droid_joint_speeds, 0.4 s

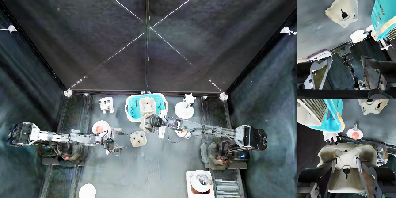R joints -16 -12 27 1 15 -17, 118 -12 254, 22 82 -52, -96 10 -25, 44. L joints 5 -24 65 -6 -17 32, 38 116 159, 10 -91 -40, 90 -9 42, 60. Camera -223 -3 1254, 44 -1 -90, 2 -100 2

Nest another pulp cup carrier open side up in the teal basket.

[-0.38, 0.82, -1.46, -0.03, 1.77, -0.51, 0.00, 0.19, 0.40, -0.24, -0.24, 0.45, 0.93, 0.00]
